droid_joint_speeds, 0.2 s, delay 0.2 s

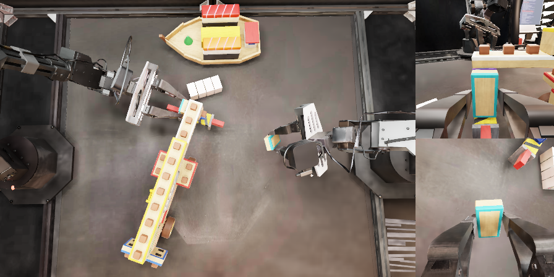R joints -6 -19 60 1 8 -31, 40 -145 90, 6 65 -76, 91 28 31, 30. L joints 47 25 47 69 -80 -15, 126 78 94, -34 -94 -1, -94 34 -1, 30. Camera -29 15 697, 13 0 -99, -1 -100 0

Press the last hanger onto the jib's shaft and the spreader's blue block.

[0.01, 0.10, 0.08, 0.23, -0.47, 0.10, 1.00, 0.00, 0.00, 0.00, 0.00, 0.00, 0.00, 1.00]
